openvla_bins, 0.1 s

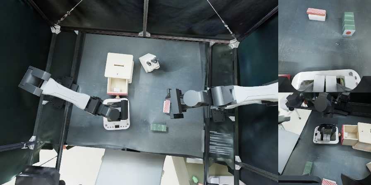R 136 64 789, -76 19 62, -10 -98 19, 74. L -95 111 981, 67 12 73, 1 99 -17, 44. Camera 1048, 0 -18 -98

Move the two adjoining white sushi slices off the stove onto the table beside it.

128 128 128 128 128 128 254 130 127 126 128 129 128 131
